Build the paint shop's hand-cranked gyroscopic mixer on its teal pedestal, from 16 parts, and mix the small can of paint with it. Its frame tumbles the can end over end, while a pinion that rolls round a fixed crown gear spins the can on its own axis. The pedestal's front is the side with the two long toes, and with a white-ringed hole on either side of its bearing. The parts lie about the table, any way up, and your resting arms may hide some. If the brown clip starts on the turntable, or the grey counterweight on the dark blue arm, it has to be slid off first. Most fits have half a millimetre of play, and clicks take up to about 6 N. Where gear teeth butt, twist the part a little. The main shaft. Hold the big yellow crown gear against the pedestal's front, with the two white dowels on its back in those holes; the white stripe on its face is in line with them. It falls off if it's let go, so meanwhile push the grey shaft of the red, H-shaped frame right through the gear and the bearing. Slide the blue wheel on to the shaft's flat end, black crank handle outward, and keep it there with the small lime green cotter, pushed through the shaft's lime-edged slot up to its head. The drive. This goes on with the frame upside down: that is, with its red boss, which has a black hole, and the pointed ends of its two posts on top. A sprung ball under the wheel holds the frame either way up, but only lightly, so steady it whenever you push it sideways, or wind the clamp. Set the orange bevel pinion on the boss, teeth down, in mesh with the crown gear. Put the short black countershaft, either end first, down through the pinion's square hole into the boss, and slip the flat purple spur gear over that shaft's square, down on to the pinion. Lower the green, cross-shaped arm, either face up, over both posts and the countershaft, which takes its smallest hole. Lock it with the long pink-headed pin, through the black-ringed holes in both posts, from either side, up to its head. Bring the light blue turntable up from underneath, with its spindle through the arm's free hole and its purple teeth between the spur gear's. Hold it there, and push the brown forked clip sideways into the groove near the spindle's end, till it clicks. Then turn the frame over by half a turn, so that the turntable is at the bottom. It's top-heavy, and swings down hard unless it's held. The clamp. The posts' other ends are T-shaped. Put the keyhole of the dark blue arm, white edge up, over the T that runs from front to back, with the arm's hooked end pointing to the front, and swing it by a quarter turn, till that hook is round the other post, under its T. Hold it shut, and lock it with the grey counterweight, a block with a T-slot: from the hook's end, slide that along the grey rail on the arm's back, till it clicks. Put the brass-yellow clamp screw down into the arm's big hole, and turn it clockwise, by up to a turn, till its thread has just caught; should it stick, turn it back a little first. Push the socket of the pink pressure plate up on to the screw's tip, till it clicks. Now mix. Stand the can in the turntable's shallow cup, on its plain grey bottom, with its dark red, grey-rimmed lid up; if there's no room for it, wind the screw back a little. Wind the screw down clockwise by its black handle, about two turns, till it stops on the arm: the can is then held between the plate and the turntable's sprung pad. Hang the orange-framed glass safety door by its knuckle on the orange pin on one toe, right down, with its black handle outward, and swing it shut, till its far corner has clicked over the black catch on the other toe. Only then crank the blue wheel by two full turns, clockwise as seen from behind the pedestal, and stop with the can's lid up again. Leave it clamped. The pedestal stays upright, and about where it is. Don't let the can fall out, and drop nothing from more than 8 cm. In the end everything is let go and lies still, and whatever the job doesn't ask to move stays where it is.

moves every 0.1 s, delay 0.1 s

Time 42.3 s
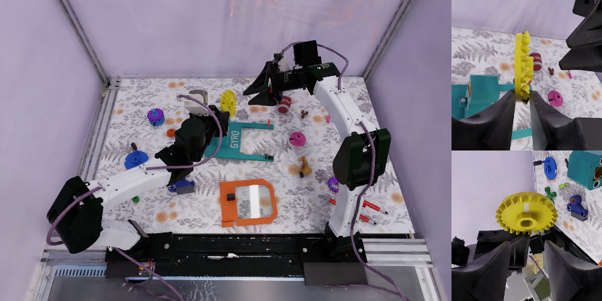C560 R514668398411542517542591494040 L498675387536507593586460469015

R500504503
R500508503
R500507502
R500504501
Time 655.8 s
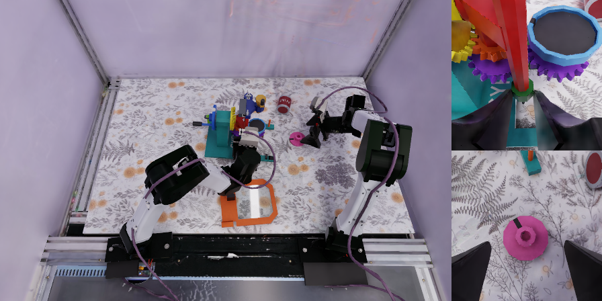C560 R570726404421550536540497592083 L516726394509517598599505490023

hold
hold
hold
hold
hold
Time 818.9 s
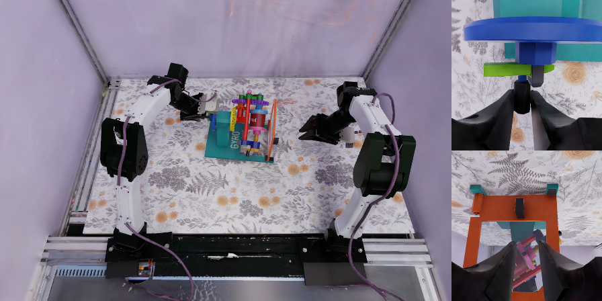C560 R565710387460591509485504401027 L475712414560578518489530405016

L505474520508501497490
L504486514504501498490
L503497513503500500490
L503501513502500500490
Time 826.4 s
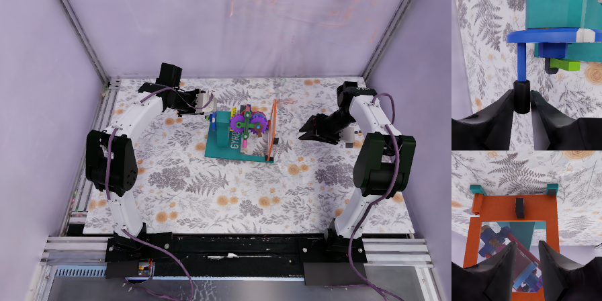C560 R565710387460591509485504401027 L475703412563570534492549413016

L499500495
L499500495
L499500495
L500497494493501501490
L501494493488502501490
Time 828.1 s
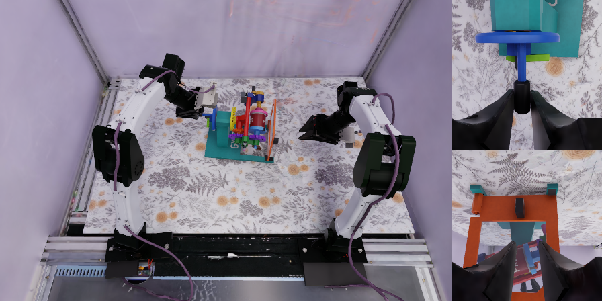C560 R565710387460591509485504401027 L474702401559580510488520403016

L492521476492500504490
L492516482496500503490
L492511485498499503490
L491509486499499503490
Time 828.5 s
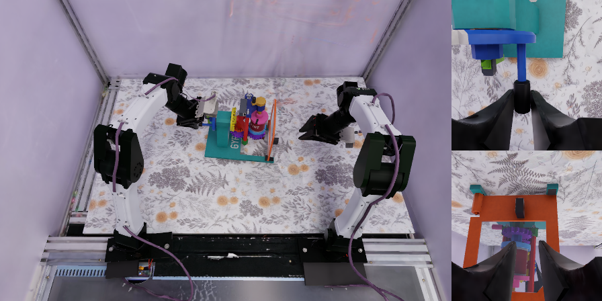C560 R565710387460591509485504401027 L474709398558581507488516402016

L491509487499499503490
L490513488499499503490
L490515491499499504490
L490517493499499504490
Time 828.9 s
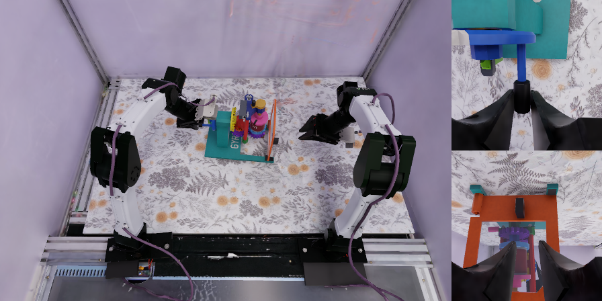C560 R565710387460591509485504401027 L474710398559580511489522403016

L491512495499499504490
L492507498500499503490
L493502498501499502490
L495498499502500501490
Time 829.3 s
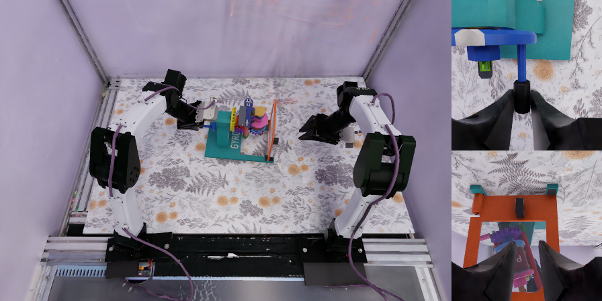C560 R565710387460591509485504401027 L474712398559580512489523403016

L495498499
L495498499
L495498499
L495498499
L495498499
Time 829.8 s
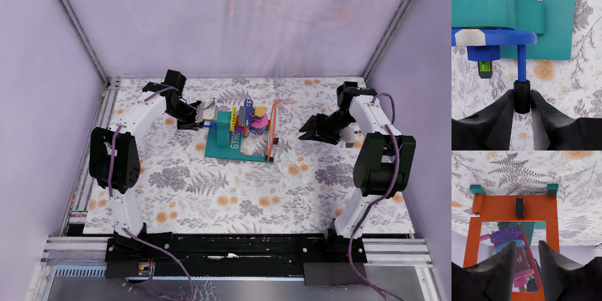C560 R565710387460591509485504401027 L474712399559580513489524403016

L495498499
L495498499
L495499498
L496499498
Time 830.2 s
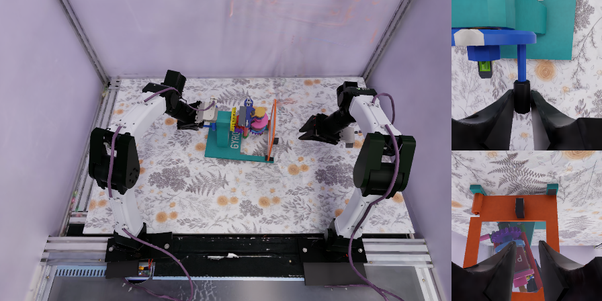C560 R565710387460591509485504401027 L474712399559580513488525404016

L497499498
L497499498
L497499498
L497499498
L498499498
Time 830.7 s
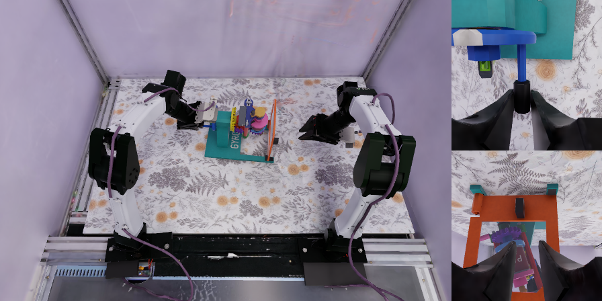C560 R565710387460591509485504401027 L474711399559580513488525404016

L498499498
L498500498
L498500498
L498500498
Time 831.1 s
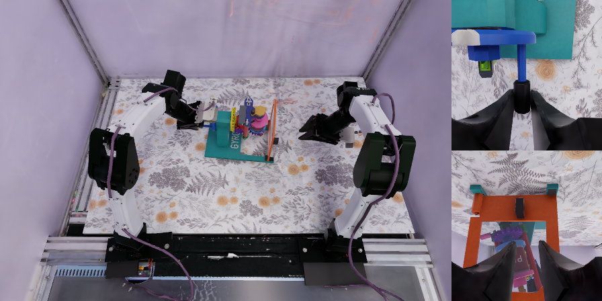C560 R565710387460591509485504401027 L474711399559580513488525404016

L498500498
L499500498
L498500498
L499500498
L498503497498499501490
L497505497497500501490
L497509500498499501490
L497512503
L496515510500498502490
L497517517502498502490
L497516523504498501490
L499515530506498500490
L500514536508498500490
L501512542509498499490
L502508547510498498490
L503504551512498498490
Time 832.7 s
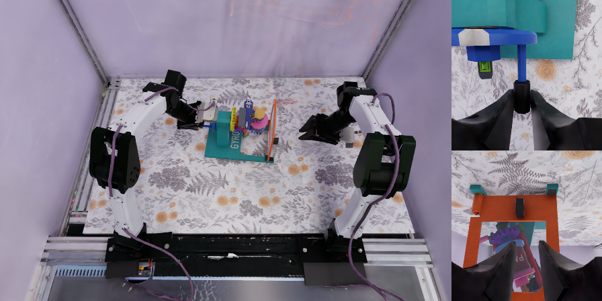C560 R565710387460591509485504401027 L474713399558580512487523404016

L505499555514498497490
L506493558516498496490
L507488561518499495490
L508482564520499494490
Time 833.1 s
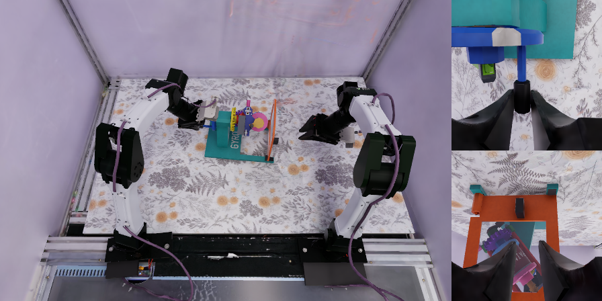C560 R565710387460591509485504401027 L474714400557582508487518403016

L509478565521499493490
L510473567523499492490
L509473567525499492490
L509473567526499492490
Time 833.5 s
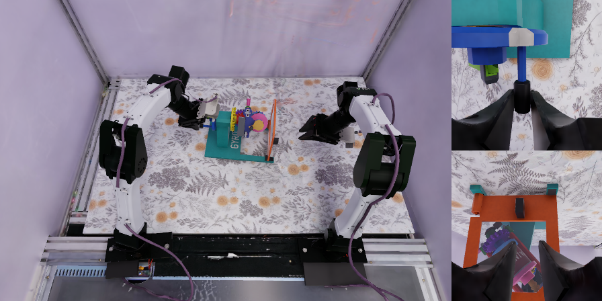C560 R565710387460591509485504401027 L474714401556583503487512402016

L509473567528499492490
L509474567528499492490
L509474567529499492490
L509473567529499492490
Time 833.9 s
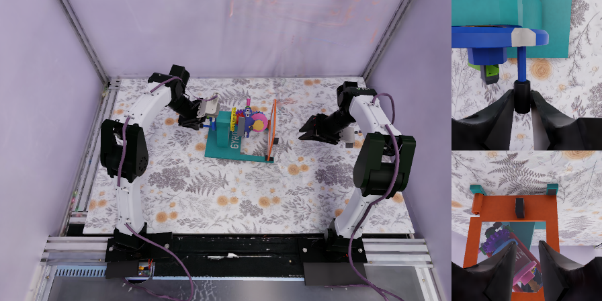C560 R565710387460591509485504401027 L474714401556583502487511402016

L509474567529499492490
L510469567529499491490
L510469567530499491490
L510469567530499491490
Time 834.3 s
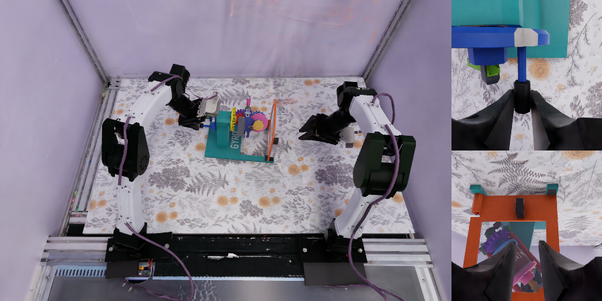C560 R565710387460591509485504401027 L474714401556583500487509401016

L510469567531499491490
L510469567531499491490
L510469567531499491490
L510469567531499491490
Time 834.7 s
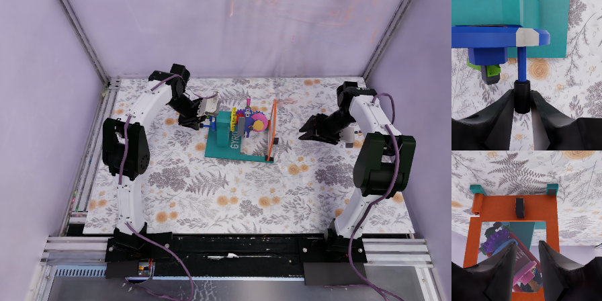C560 R565710387460591509485504401027 L474714401556583500487508401016

L510470567532499491490
L510469567532499491490
L510469567532499491490
L510469567532499491490
L510470567532499491490
L510469567532499491490
L510469567532499491490
L500500500500500500490
hold
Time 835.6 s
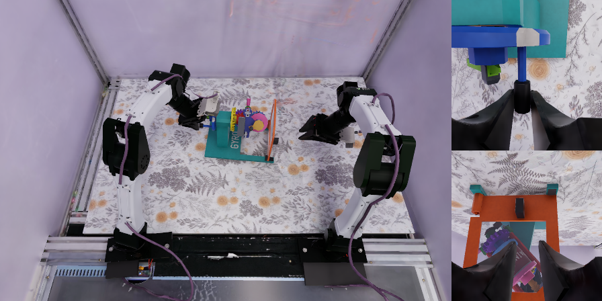C560 R565710387460591509485504401027 L474714400556583499487508401016

hold
L501500505
L501501506
L501502506
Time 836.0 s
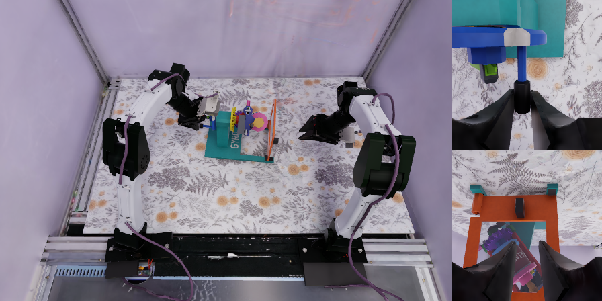C560 R565710387460591509485504401027 L474714400556583499487507401016

L501502506
L500503509507499499490
L500505511510499499490
L500506515515498498490
L500506519517498498490
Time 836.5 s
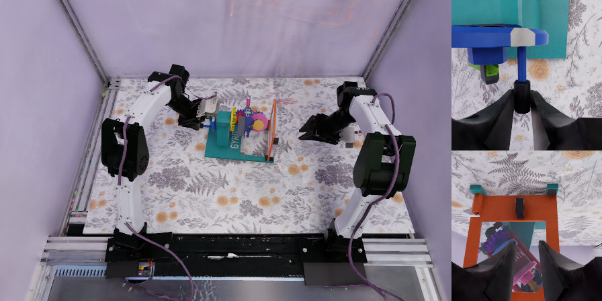C560 R565710387460591509485504401027 L474714401557582502487512402016

L500504526520498498490
L500504534522497498490
L501501539520497498490
L502497543519497498490
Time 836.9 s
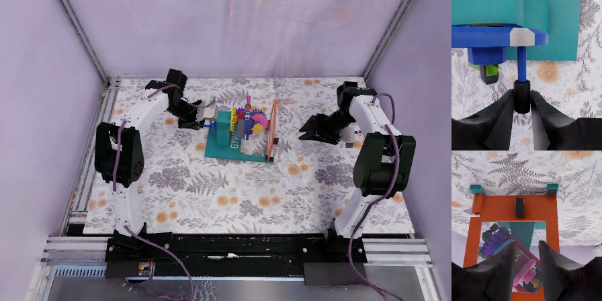C560 R565710387460591509485504401027 L474716402560579512488523404016

L503492544516498498490
L504489547516498498490
L505485551517498497490
L506481553518498497490
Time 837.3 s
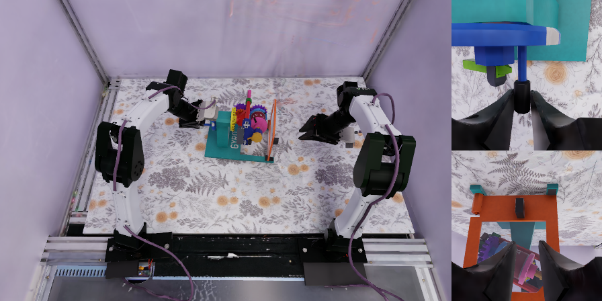C560 R565710387460591509485504401027 L474717405559580513488524404016

L507475551518499496490
L507471549517499495490
L508467545517500495490
L507465542516500495490
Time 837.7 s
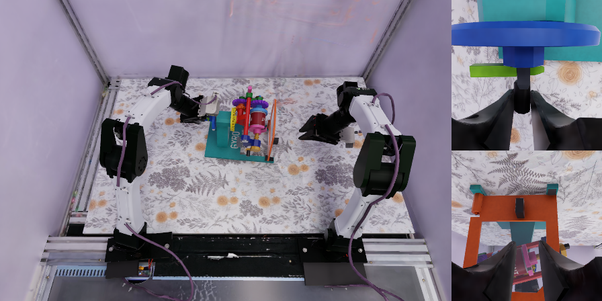C560 R565710387460591509485504401027 L475716410559580515488526404016

L507464537515500495490
L507464532513501495490
L507466525511501495490
L507470520508501495490
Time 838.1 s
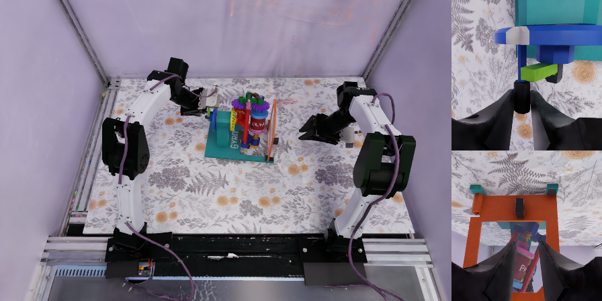C560 R565710387460591509485504401027 L476709415559579518489530405016

L507475515506502496490
L507478512505502496490
L507480509505502496490
L507481507505502496490
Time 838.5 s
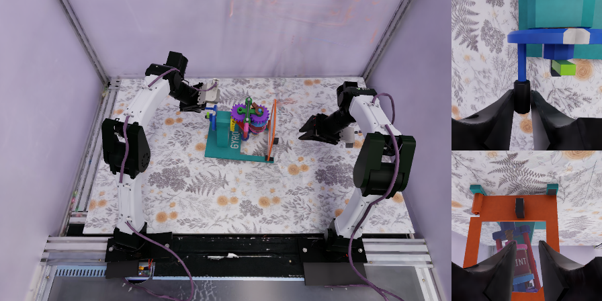C560 R565710387460591509485504401027 L476705414559579516489528405016

L506484505504502497490
L505488504503501497490
L505489505503501497490
L504493505503501498490
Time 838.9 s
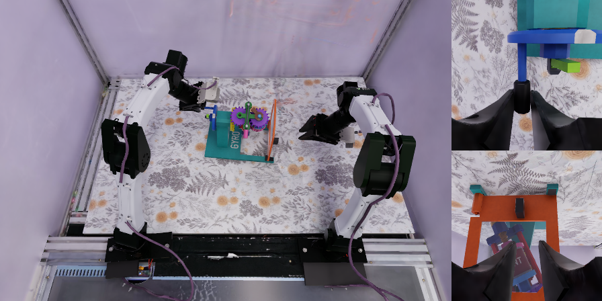C560 R565710387460591509485504401027 L475704414559579516489527404016

L503495505502501499490
L503495505
L503495505
L503495505502501498490
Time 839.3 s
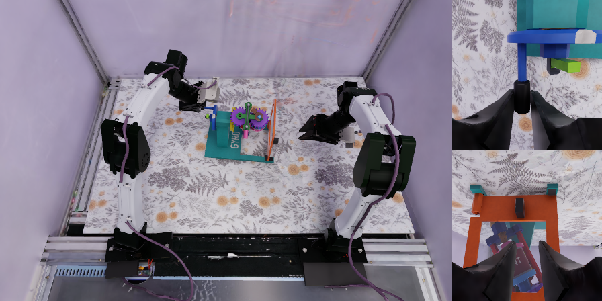C560 R565710387460591509485504401027 L475704413559579516489527404016

L503496506503501498490
L503496506503501498490
L503496506503501498490
L503496506503501498490
L503496506503501498490
L503496506503501498490
L503496505
L503496505
L503496505
L503496505
L503495504
L502494502
L503491499
L503488495501500498490
L504487488499501498490
L504486482497501498490
L503487476496501499490
L501489470495501500490
L500491465493501500490
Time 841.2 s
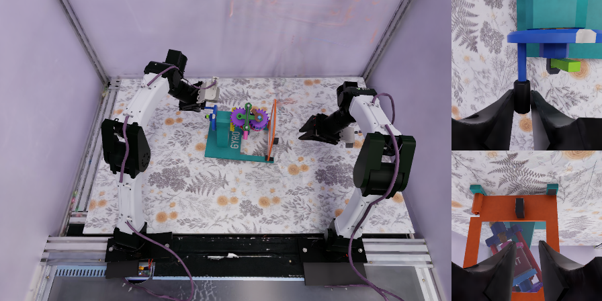C560 R565710387460591509485504401027 L475704413560579515488527404016

L499494460492501501490
L498498456490501501490
L497503452489500502490
L496509451487500503490
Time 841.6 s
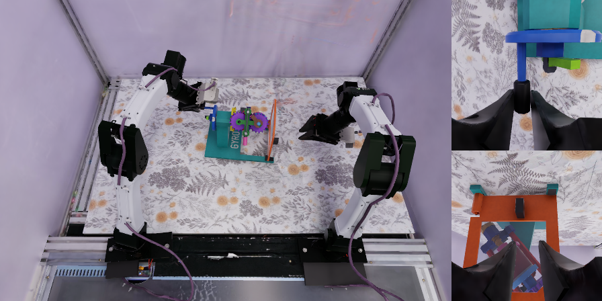C560 R565710387460591509485504401027 L475702412561577518489531406016

L495514450486500504490
L495520450485500505490
L494525450484499506490
L493530450483499507490
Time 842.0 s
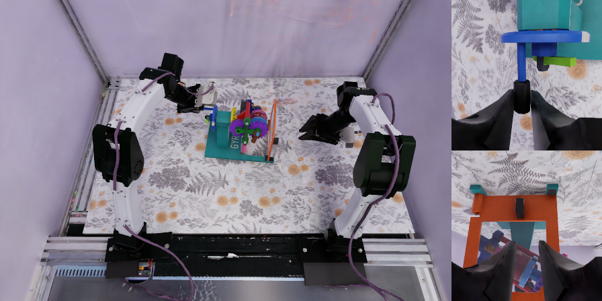C560 R565710387460591509485504401027 L475701410562575521489535407016

L492534450482499507490
L492538452481499508490
L492542452481498509490
L491545453480498509490
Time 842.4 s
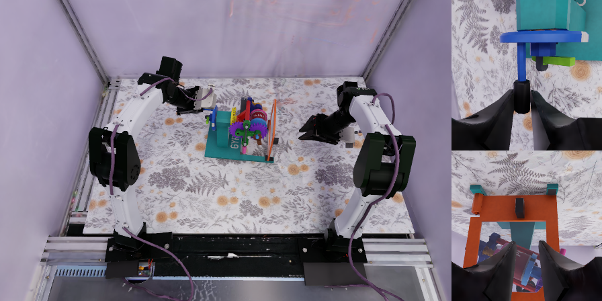C560 R565710387460591509485504401027 L475701410563573525489540409016

L491548455480498509490
L492546458480498509490
L493543461481498508490
L495540462482498507490
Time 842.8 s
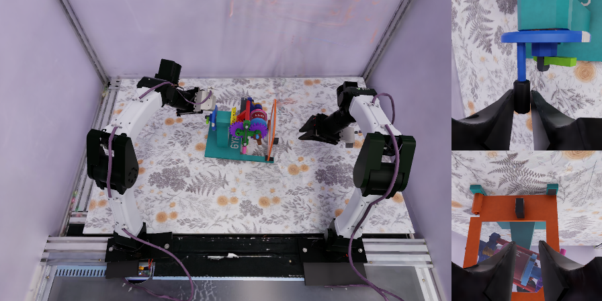C560 R565710387460591509485504401027 L475701410564572527490543410016

L496536463483499507490
L496536462482499507490
L496536462481499507490
L495537461480499507490
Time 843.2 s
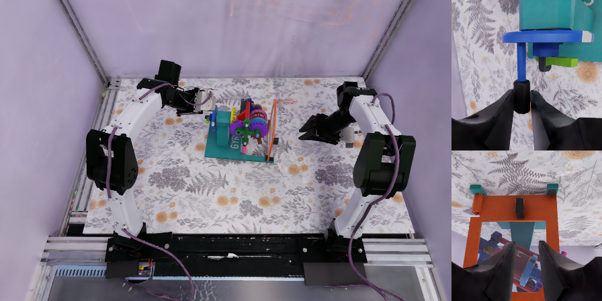C560 R565710387460591509485504401027 L475701410564571529490544411016

L495537461480499507490
L495537461480499507490
L495537461480499507490
L496536462481499507490
L494535463481498507490
L494534464480499507490
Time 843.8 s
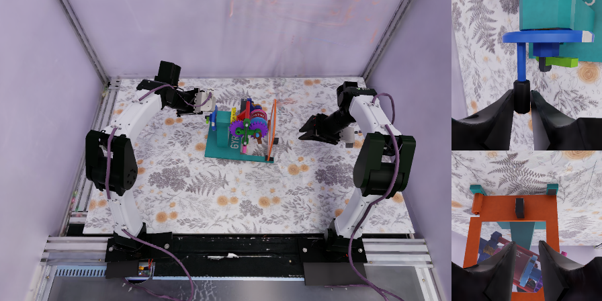C560 R565710387460591509485504401027 L475701410564571530491546412016

L494534463480499507490
L495534463479499507490
L495534463479499507490
L495534463479499507490
L495534463479499507490
L495534463479499507490
L495534463479499507490
L495534463479499507490
L500500500500500500490
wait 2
L501503497
L501503497
L501502493493500502490
L501502490488501503490
L501502485483501504490
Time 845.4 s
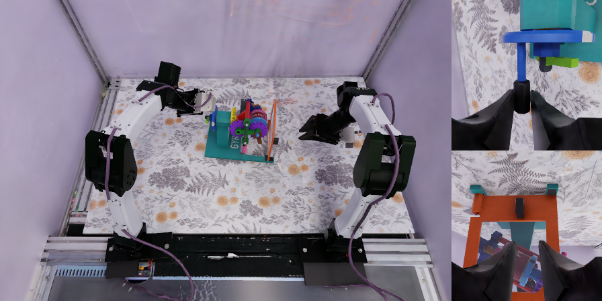C560 R565710387460591509485504401027 L475701410563572529490545411016

L501503479479501504490
L499505470476501505490
L498507463474501506490
L497510461477501505490
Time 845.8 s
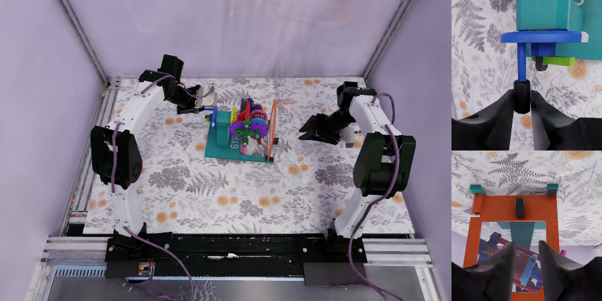C560 R565710387460591509485504401027 L475701409561577520489533406016

L496514459480501505490
L495519458482501505490
L494522456482500505490
L493526455483500505490
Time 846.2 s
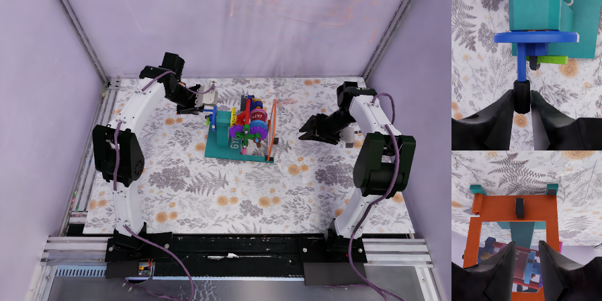C560 R565710387460591509485504401027 L475700407560578518489530405016

L492529455482500506490
L492533458482500506490
L492535463483500507490
L493534470487500506490
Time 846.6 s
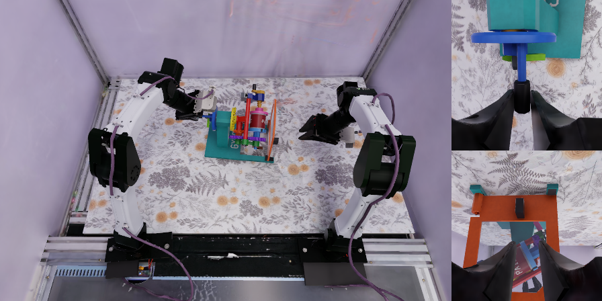C560 R565710387460591509485504401027 L474704400560579513489525404016

L493531478490499506490
L493524485494499505490
L493516489496499504490
L495509491497499502490
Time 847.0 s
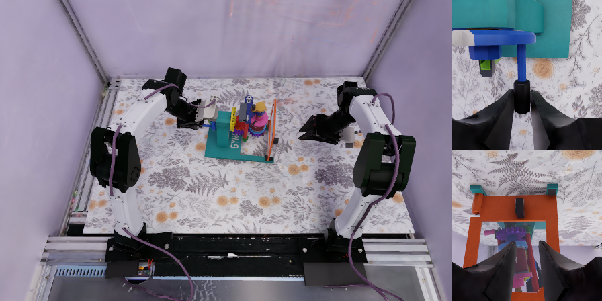C560 R565710387460591509485504401027 L474711398558581511488522403016

L496503493499499501490
L498496494500500500490
L499491496502500500490
L498491496
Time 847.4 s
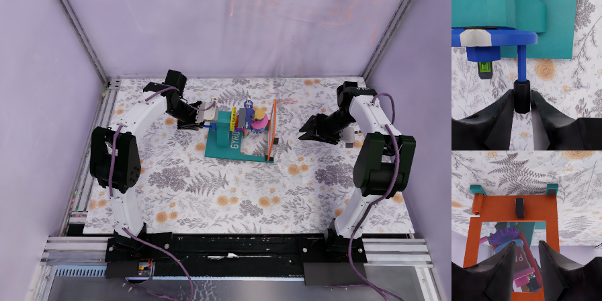C560 R565710387460591509485504401027 L474712399558580513488524404016

L498491496
L498492495
L498492495
L498492494
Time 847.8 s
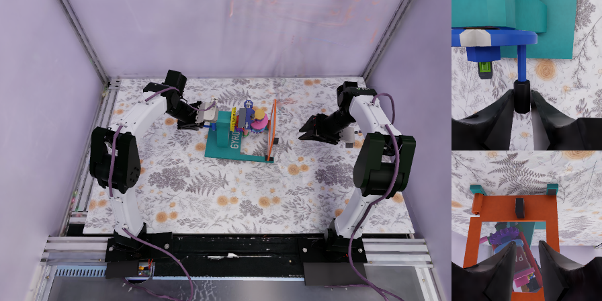C560 R565710387460591509485504401027 L474712399558580513488524404016

L498492496
L499492496
L499493496
L499495497
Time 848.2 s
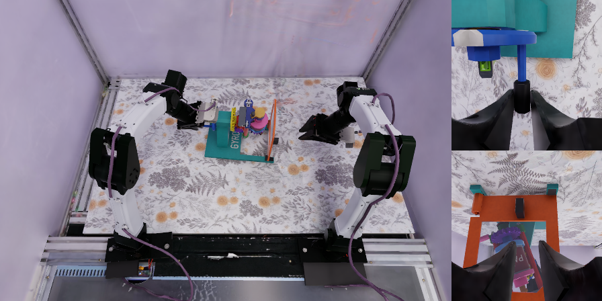C560 R565710387460591509485504401027 L474711399558581514488525404016

L499497497
L499499498
L499500498
hold
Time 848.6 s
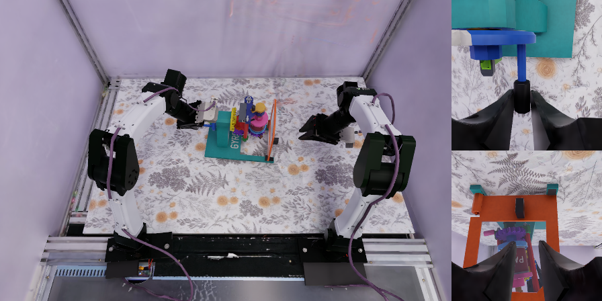C560 R565710387460591509485504401027 L474710398558580514488526404016

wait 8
L501497498
L502494498500500499490
L502493498
L502494499
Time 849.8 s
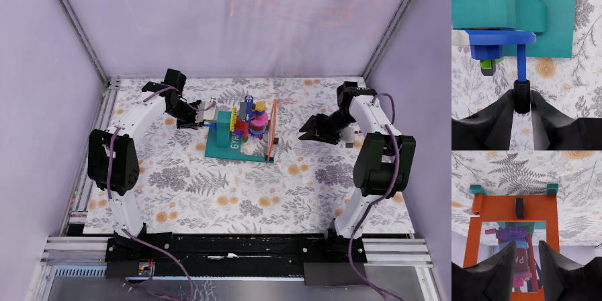C560 R565710387460591509485504401027 L474710398558580514488526404016

L502493499
L502493499
L502493499
L502494499
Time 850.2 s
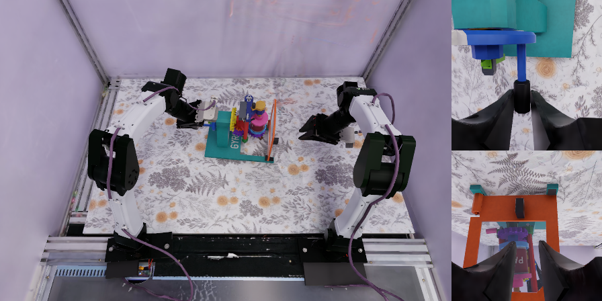C560 R565710387460591509485504401027 L474709398558580514488526404016

L502494499
L502495499
L502495499
L502495499
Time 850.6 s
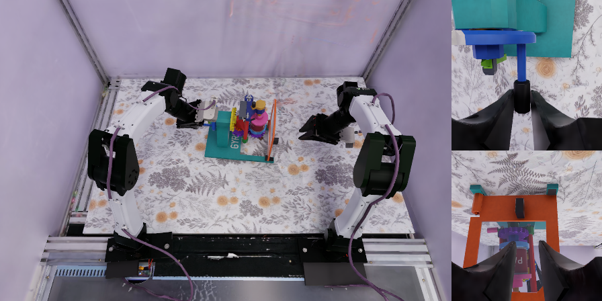C560 R565710387460591509485504401027 L474709398558580514488526404016

L502496499
L502497500
L502497499
L502498500
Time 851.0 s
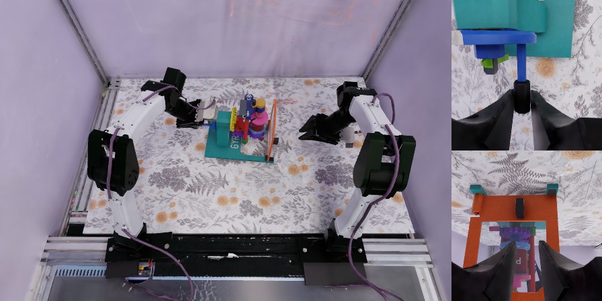C560 R565710387460591509485504401027 L474708398558580514488526404016

L502498500
L502498500
L502498500
L502498500
L502498500
L502498500
L501498500
L501498500
R498492501502500501500 L500501497500501500530
R495484501504500502500 L499503495499500501530
R490469501508499504500 L499503496499500501527
